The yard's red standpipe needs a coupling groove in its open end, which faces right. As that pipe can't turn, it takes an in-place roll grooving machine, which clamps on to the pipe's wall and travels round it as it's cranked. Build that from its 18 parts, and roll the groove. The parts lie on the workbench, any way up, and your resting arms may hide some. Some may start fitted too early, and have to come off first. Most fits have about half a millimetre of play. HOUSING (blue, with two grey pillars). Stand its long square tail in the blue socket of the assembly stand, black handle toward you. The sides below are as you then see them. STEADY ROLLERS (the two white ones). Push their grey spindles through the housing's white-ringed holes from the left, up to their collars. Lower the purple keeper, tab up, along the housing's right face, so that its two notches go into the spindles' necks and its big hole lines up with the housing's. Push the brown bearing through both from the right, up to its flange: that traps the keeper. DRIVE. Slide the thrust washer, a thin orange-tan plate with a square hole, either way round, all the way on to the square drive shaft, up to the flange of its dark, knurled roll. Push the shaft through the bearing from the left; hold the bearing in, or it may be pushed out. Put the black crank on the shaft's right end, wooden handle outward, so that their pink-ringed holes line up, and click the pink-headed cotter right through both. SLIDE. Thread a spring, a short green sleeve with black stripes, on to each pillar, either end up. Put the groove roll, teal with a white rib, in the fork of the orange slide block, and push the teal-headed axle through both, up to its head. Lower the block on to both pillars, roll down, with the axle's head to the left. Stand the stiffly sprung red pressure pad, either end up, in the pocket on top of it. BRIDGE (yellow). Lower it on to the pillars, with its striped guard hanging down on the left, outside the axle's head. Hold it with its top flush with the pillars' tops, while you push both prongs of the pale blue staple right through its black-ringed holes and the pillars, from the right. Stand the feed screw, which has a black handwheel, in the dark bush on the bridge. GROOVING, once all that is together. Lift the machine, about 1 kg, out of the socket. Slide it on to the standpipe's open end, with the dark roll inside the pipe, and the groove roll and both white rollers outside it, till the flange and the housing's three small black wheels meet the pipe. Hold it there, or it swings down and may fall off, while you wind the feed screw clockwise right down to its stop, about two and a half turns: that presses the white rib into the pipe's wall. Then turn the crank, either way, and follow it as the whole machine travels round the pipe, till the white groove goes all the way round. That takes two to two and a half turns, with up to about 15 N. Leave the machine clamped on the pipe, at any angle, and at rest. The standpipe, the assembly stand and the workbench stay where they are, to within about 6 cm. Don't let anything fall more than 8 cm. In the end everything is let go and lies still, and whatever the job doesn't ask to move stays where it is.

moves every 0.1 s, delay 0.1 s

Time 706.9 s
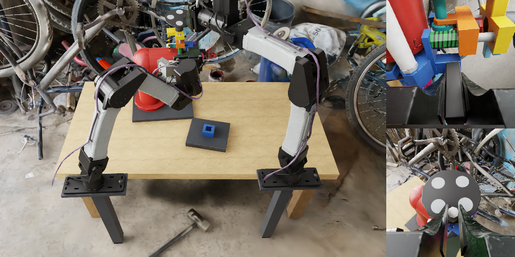C548 R495640500435509576575494565014 L503672501482489598505401490018

R466498483500494503490 L487505504498494502490
R462498485500494503490 L487505504497494502490
R461499488500494503490 L488506504497494502490
R467499498500497503490 L488506504497494502490
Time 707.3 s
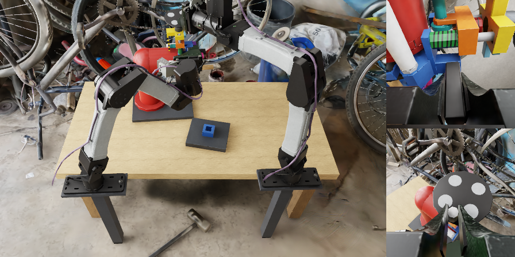C548 R488640497433510574574494567014 L503672501482489598505401490018

R472498505500500503490 L488506504497494502490
R477499505 L488506504497494502490
R483499503 L488506504497494502490
R492499503 L488506504497494502490
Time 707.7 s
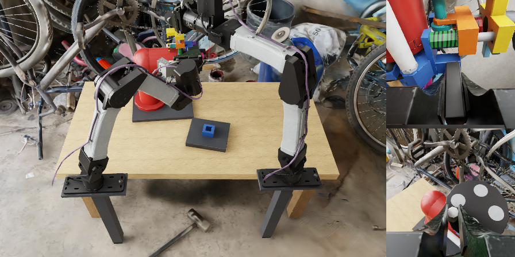C548 R483640498433510573573494568014 L503672501482489598505401490018

R496498504501502501490 L488506504497494502490
R496498504 L488506504497494502490
R496498504 L488506504497494502490
R496498504 L488506504497494502490
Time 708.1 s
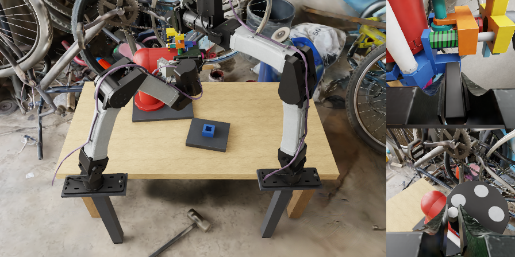C548 R483640498433510574573494568014 L503672501482489598505401490018

R495498504 L488506504497494502490
R496498503 L488506504497494502490
R497499503 L488506504497494502490
R498499502 L488506504497494502490
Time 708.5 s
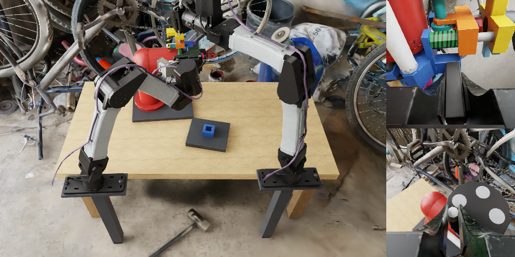C548 R482640498434510574574494567014 L503672501482489598505401490018

R498499502 L488506504497494502490
R499499502 L488506504497494502490
R499499502 L488506504497494502490
L488506504497494502490
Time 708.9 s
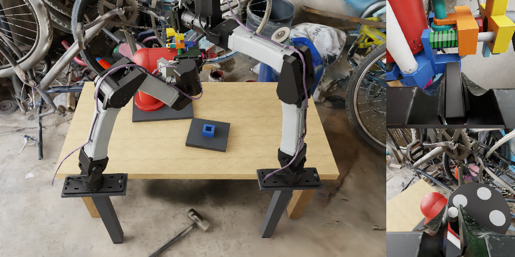C548 R482640499434509574574494567014 L503672501482489598505401490018

L488506504497494502490
L488506504497494502490
L488506504497494502490
L488506504497494502490
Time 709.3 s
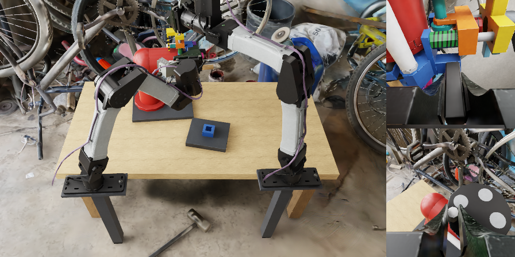C548 R482640499434509575574494567014 L503672501482489598505401490018

R497499502 L489507504497494503490
R492500504501499501490 L490508504497494504490
R491500513501501500490 L491509504497494505490
R491502522501503499490 L492510504497494506490
R495502529500504499490 L493511504497494506490
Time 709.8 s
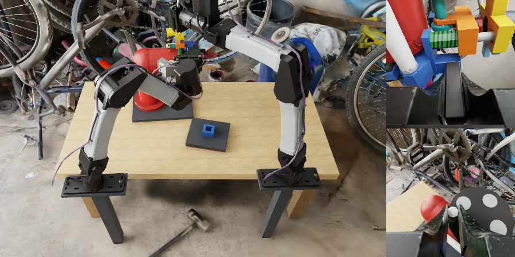C548 R479639502434507575575494566014 L503672501483489598506401490018

R500503530500504497490 L493512504497494506490
R506503529499503497490 L493511504497494505490
R510503528499502496490 L493511503497494505490
R513504524498501496490 L493511504497494504490
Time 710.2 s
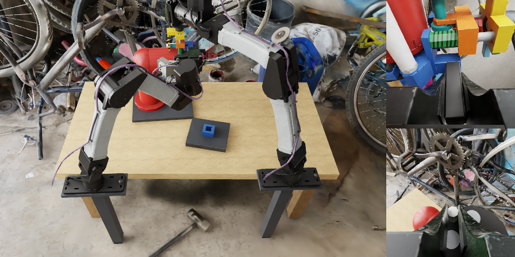C548 R478639511438506578578494562014 L503672501483489598508401490018

R515503522498500496490 L493511504497494504490
R515503517499499496490 L492511504497494504490
R515503515499499496490 L493511503497494504490
R515502513500498497490 L492511504497494504490
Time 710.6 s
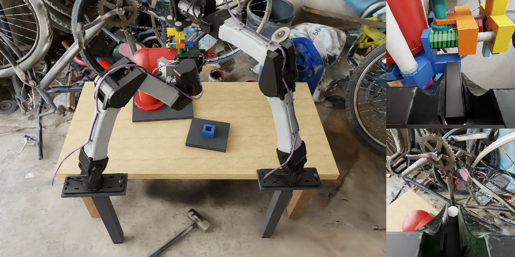C548 R481638517440507579579494561014 L503672501483489598508401490018

R516501513500499497490 L493511504497494504490
R517500512 L493511503497494504490
R519499511501499498490 L493511503497494504490
R522499510 L492511504497494504490
